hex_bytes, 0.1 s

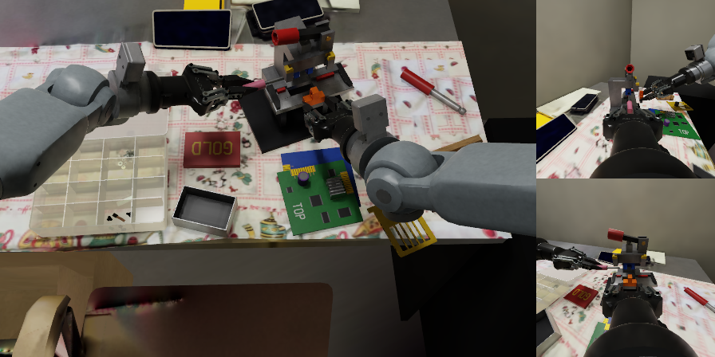R 84 771 570, -32 50 80, 93 1 36, 38. L -31 745 585, 88 34 34, 36 0 -93, 16. Camera 876, 0 88 47, 100 0 0

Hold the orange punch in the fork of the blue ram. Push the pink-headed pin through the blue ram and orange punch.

8137F881C800800800FFF7F98078037FB7F6808FFF
